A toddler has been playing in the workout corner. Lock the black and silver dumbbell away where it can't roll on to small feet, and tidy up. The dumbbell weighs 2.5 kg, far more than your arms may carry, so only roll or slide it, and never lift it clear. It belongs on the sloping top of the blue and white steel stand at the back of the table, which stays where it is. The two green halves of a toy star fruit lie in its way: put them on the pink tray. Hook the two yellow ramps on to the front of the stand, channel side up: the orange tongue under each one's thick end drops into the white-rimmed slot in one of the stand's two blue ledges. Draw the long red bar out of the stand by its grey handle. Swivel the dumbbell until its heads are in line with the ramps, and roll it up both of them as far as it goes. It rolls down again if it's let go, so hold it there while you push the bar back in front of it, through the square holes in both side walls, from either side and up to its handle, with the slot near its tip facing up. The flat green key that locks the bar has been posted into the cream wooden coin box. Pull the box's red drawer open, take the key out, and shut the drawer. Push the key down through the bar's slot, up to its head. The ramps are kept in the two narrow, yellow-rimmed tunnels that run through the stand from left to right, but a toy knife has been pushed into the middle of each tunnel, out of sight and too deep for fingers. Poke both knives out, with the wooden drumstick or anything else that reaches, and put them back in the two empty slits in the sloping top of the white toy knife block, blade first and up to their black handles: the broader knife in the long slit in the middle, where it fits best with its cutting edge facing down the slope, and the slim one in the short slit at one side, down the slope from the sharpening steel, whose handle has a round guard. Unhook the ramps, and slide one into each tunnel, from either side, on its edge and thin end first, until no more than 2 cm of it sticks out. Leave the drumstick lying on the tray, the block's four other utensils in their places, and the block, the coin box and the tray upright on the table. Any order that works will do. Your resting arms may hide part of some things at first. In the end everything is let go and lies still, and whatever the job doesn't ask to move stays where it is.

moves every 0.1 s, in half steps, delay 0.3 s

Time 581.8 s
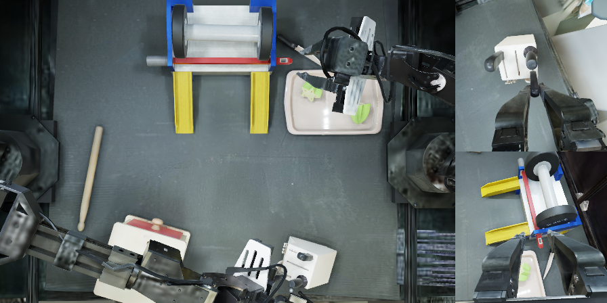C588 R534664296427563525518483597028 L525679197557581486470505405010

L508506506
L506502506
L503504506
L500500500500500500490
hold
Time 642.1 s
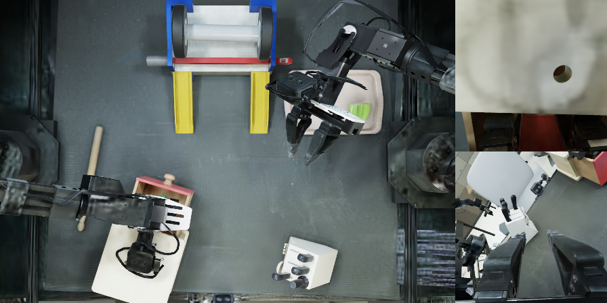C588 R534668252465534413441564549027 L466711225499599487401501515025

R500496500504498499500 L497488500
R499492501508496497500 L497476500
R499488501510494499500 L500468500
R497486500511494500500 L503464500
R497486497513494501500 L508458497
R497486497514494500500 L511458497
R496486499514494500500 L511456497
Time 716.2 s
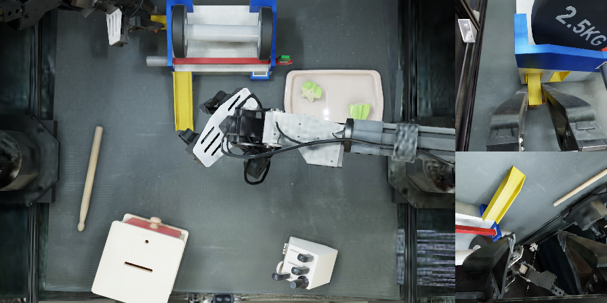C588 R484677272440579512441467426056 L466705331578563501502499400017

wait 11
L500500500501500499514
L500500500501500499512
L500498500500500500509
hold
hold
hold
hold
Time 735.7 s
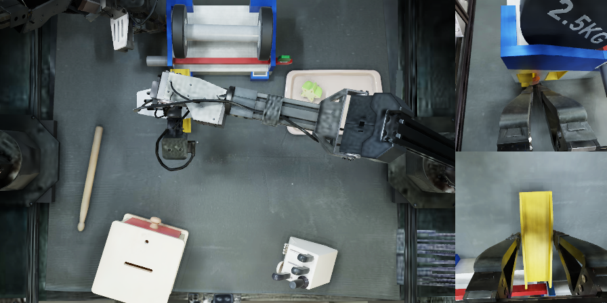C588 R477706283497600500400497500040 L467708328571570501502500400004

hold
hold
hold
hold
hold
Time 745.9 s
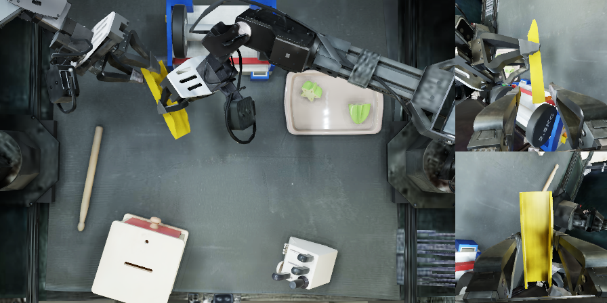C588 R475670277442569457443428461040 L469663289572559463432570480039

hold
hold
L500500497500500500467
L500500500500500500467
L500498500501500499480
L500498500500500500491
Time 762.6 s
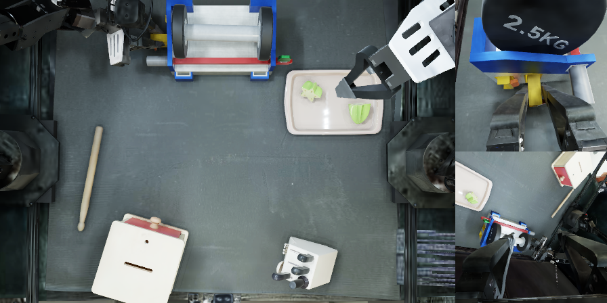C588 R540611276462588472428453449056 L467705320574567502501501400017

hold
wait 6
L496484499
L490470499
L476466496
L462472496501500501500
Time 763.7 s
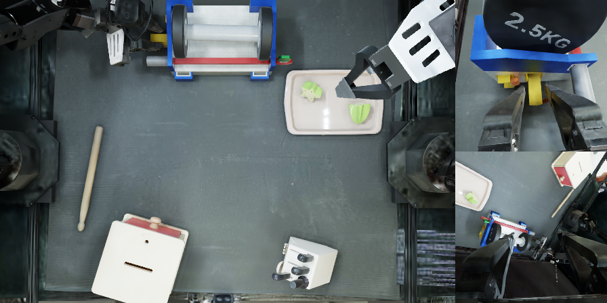C588 R540611276462588472428453449056 L466705320573568502502501400027

L448486496
L445496496500498503500
L459498499
L472508497501500501480
L477516497501500501480
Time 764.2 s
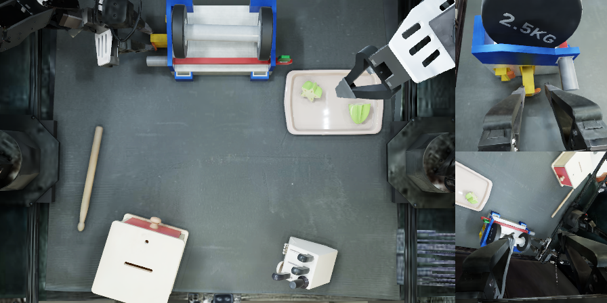C588 R540611276462588472428453449056 L460701318572569501501500400027

L480518500500498503490
L487520501
L492522503
L496522501
L497522503
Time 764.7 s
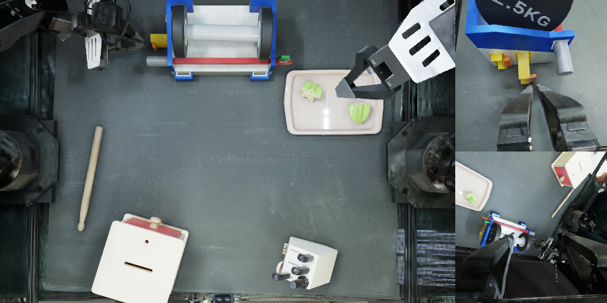C588 R540611276462588472428453449056 L456703317572570501500501400004

L497522503
L499518501
L499514499
L496508499
L496506499
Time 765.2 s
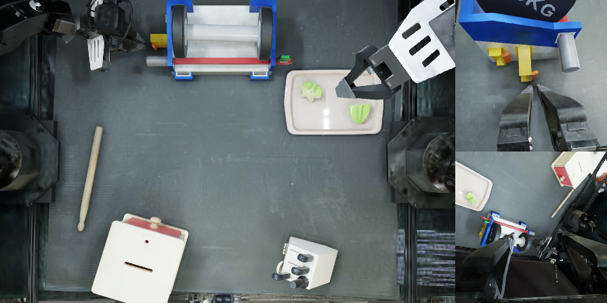C588 R540611276462588472428453449056 L456707318572570501501501400004

L496504499
L496506499
L496506499
L496504499
hold
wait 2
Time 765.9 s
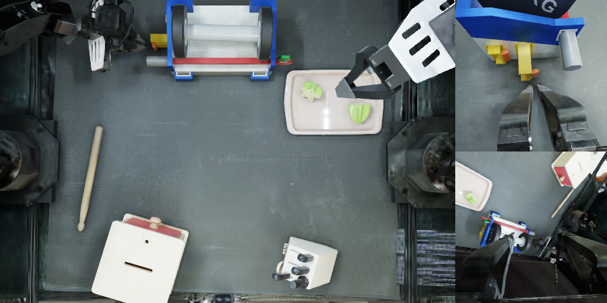C588 R540611276462588472428453449056 L456708317571570501501500400004

L517502500
L530500501
L528498500
L534494503
L533492507501500496500
L535492507
L528492506
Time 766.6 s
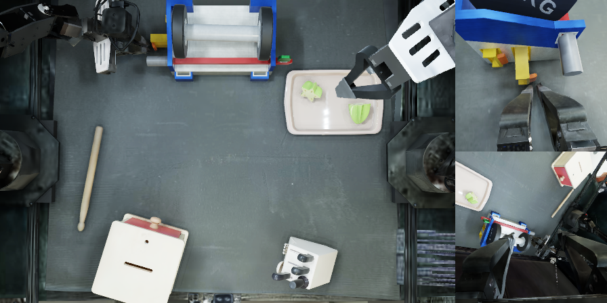C588 R540611276462588472428453449056 L459709317571571501501500400004

L524492507
L524490507
L525492506
L528490506
L528490506
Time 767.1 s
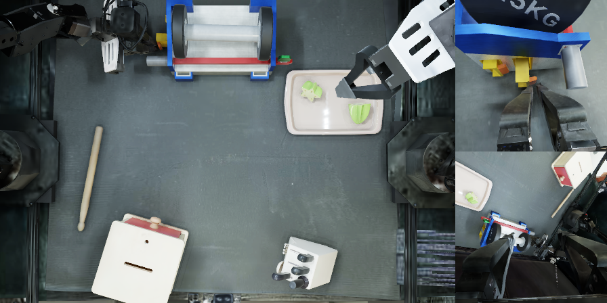C588 R540611276462588472428453449056 L463709317571570501501500400004

L523490506
L517490506
L511490508
L510490507
L510490504
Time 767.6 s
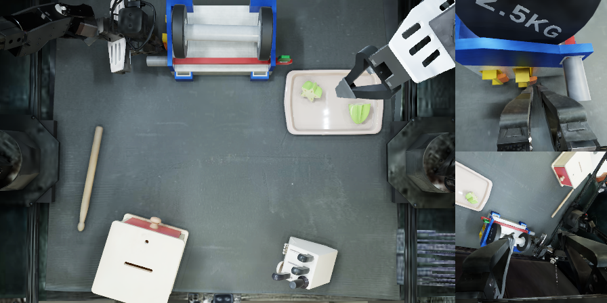C588 R540611276462588472428453449056 L466709317571570501501500400004

L508492503
L506494503
L503496503
hold
hold
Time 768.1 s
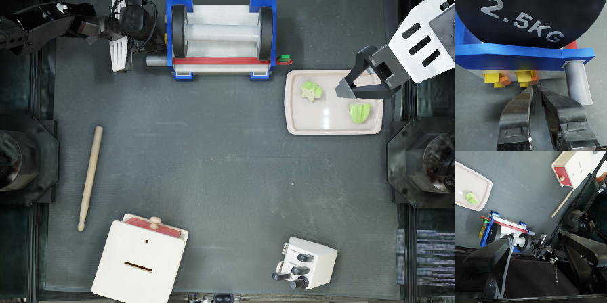C588 R540611276462588472428453449056 L467708318572570501501500400004

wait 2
L462474499
L424450497500502500500
L407446489501514501540
L410458477503526503540
L439476473500524503526
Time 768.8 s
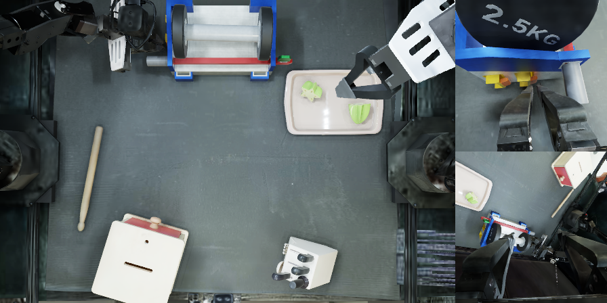C588 R540611276462588472428453449056 L463704317572569500499501400004

L449484469500528503507
L452488460500536503500
L452490458501540504500
L458492458501542504500
L466496458503542503500
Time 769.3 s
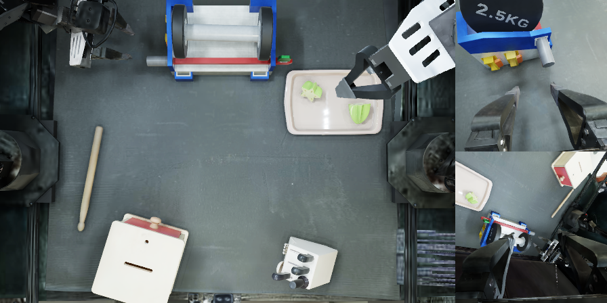C588 R540611276462588472428453449056 L450697312570570486479502402043

L469498455503542503500
L473502453503542500500
L476506453503542500500
L479508448501542501500
L479510445500544503500
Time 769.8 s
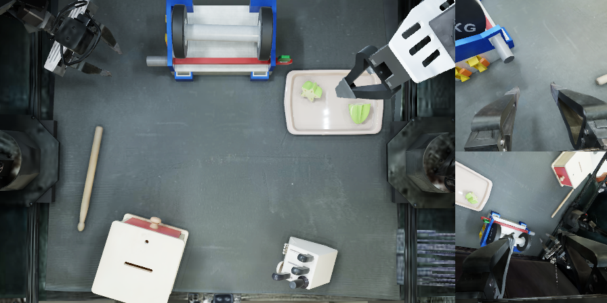C588 R540611276462588472428453449056 L443696302560572466448503414043

L482512442500546503500
L482514442500544503500
L480516441500544503500
L480516441500544503500
L477516435499544504500
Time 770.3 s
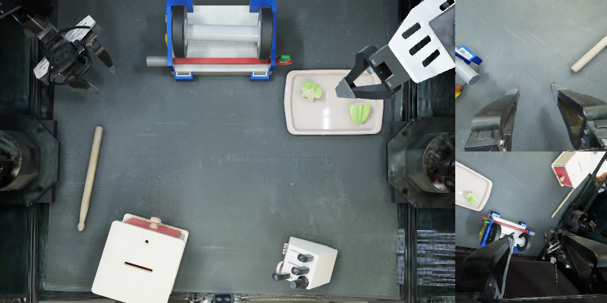C588 R540611276462588472428453449056 L439697291546574451424504435043

L477516435497544506500
L475516435497544506500
L475516435497546506500
L473514436499546504500
L472514435499544504500
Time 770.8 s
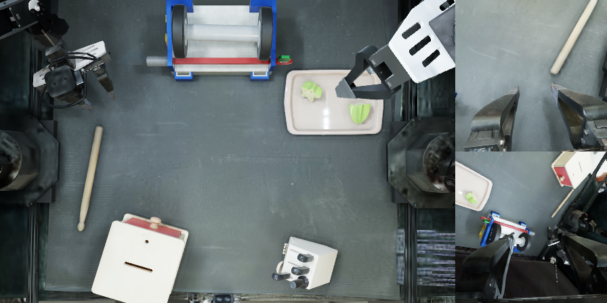C588 R540611276462588472428453449056 L435699280526576441407504464043

L473514439499540504500
L476512445499536504500
L479510456497530503500
L482508467496520504500
L483508472496516504500
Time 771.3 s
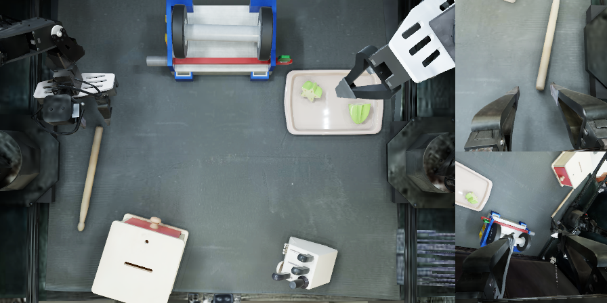C588 R540611276462588472428453449056 L432701269505578437400502494043

L482508473496514504500
L482508473497516503500
L483508475497516503500
L484508473497516503500
L483508472496516504500
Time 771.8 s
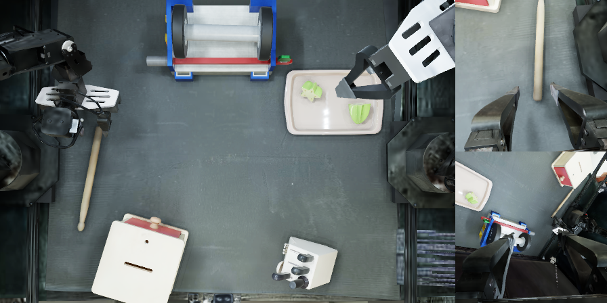C588 R540611276462588472428453449056 L430702265497578437400502507043

L484508479496510504500
L484506484496506504500
L486506489497504503500
L489504489
L487504487
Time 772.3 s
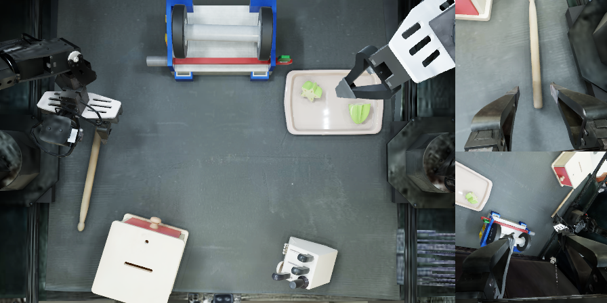C588 R540611276462588472428453449056 L430702262492578438401501515043

L487506490
L492504492
L493502496
L497502497
hold
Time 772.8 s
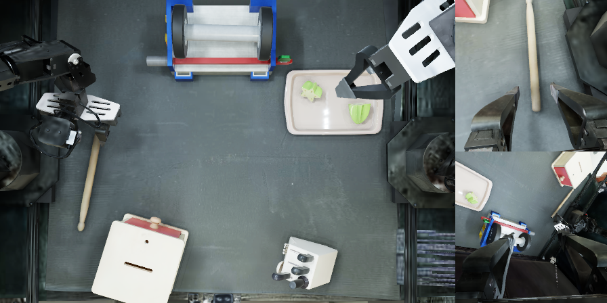C588 R540611276462588472428453449056 L428702261490577438401500516043

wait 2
L497518489
L496530479
L494536477
L496532479
L497526483
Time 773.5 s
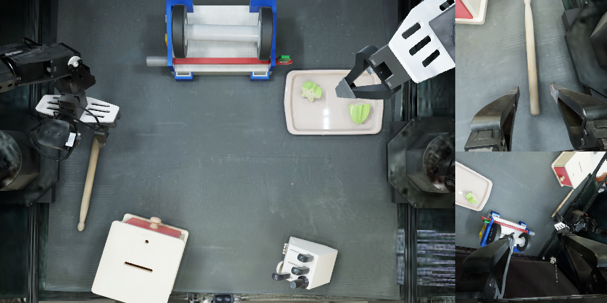C588 R540611276462588472428453449056 L428705259490577437401500516043

L496520484
L497516486
L497514489
L497514489
L499514487
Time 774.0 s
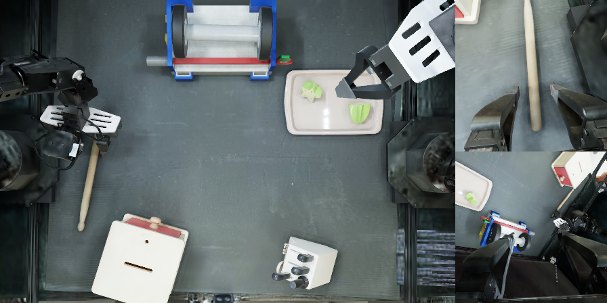C588 R540611276462588472428453449056 L427710256490577437401500516043

L497512489
L499508493
L499504496
hold
hold
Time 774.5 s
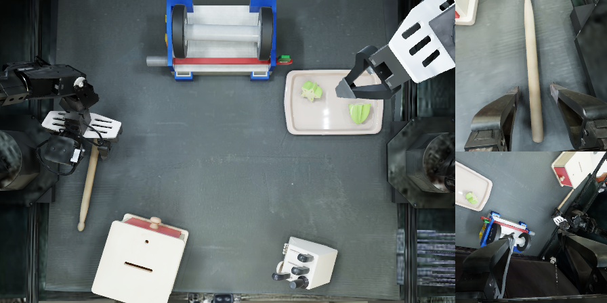C588 R540611276462588472428453449056 L426713254490577437401500516043

hold
L499502499499500501460
L499500499499500501460
L499500499500500500471
L500500500500500500485
L500500500500500500485
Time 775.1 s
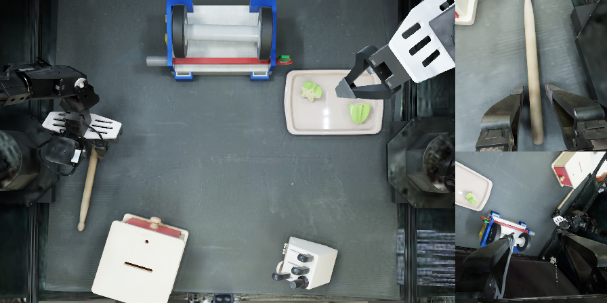C588 R540611276462588472428453449056 L426713253490577437401500516016

L500498500500502500485
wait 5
L507460527
L516422552
L527396572501496499490
L531390579503492497490
L552406564501476499490
L573422551503464497490
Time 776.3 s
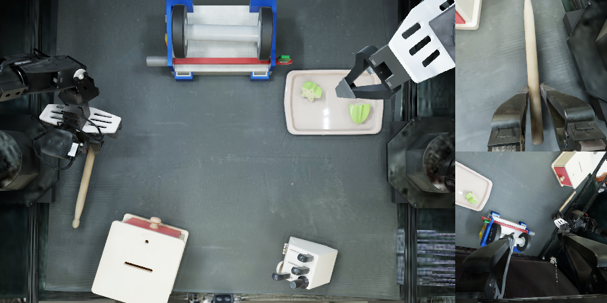C588 R540611276462588472428453449056 L428703259488576436402499518015

L588446534503456497490
L590460523501454496490
L564474516501470496490
L565478511501470496490
L576478511501462496490
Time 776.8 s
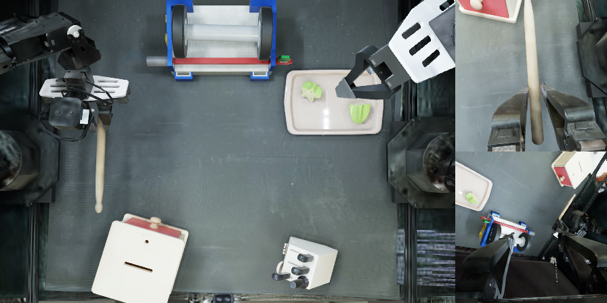C588 R540611276462588472428453449056 L442688268503577436400498494015

L562480511501472496490
L566478513501470496490
L578476513501462496490
L562480509501472496490
L566480510500470494490
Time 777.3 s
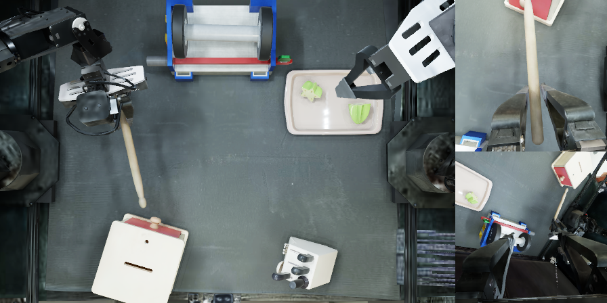C588 R540611276462588472428453449056 L453685270516577438404498472015

L578476513501462496490
L593476514503454494490
L595476513503454494490
L596478514501454493490
L596480517501452493490
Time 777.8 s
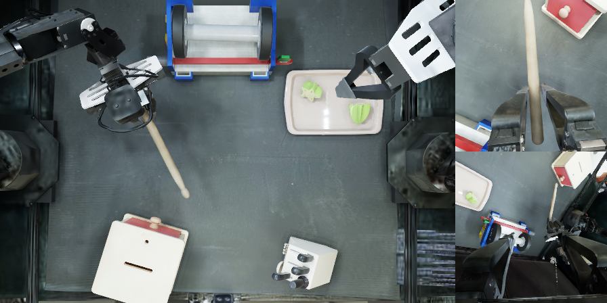C588 R540611276462588472428453449056 L467683271532577445415497447015

L598482516501452493490
L599480517501452493490
L598484516501454493490
L598486516503454494490
L596486514504454493490
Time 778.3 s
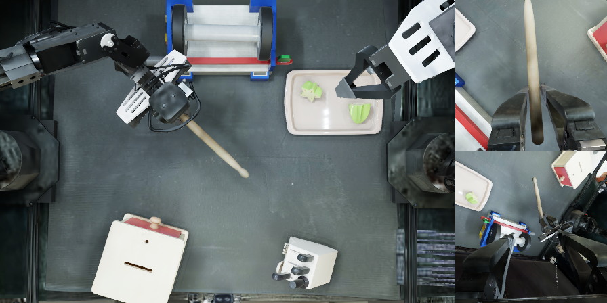C588 R540611276462588472428453449056 L485682273548578460438497421015

L595488516504454493490
L596486517504452493490
L596488517506454492490
L595488518506454492490
L595488516506456492490
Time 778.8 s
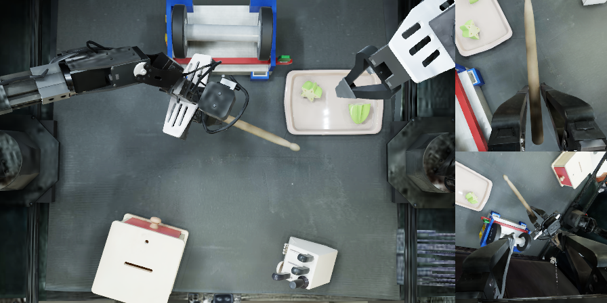C588 R540611276462588472428453449056 L503684275558579479470497405015

L596488517507456490490
L598484516508458489490
L598482518508458489490
L596482517508458489490
L598478516508460489490
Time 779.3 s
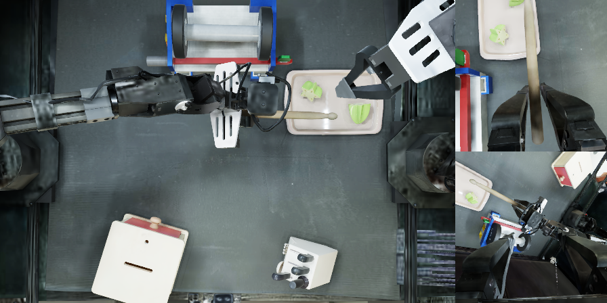C588 R540611276462588472428453449056 L521688276560580501507497400015

L596478514508460492490
L596480514507460490490
L592482513507464490490
L574478511507474490490
L558480513506486489490
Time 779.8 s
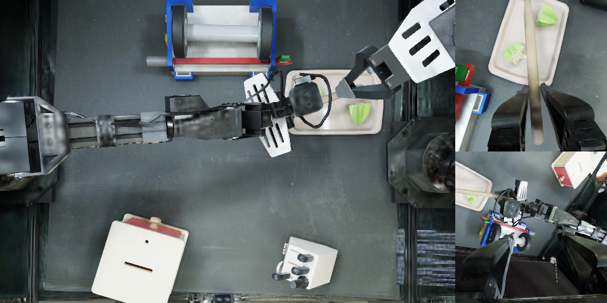C588 R540611276462588472428453449056 L538693278556580523540499408015

L548482511503492489490
L542484511503496489490
L538478510503496489490
L537472511501498487490
L531470509503498489490
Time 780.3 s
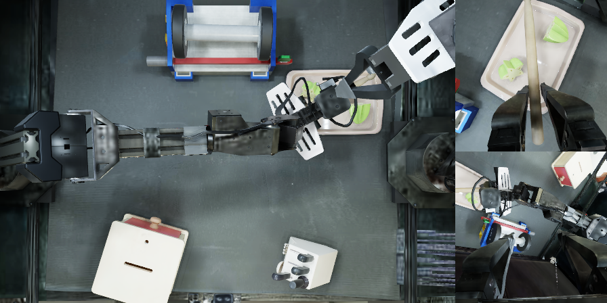C588 R540611276462588472428453449056 L548700280551580532551501414015

L530466507501498487490
L528464509501498487490
L530466507501498487490
L528464509501498487490
L524460507503498489490
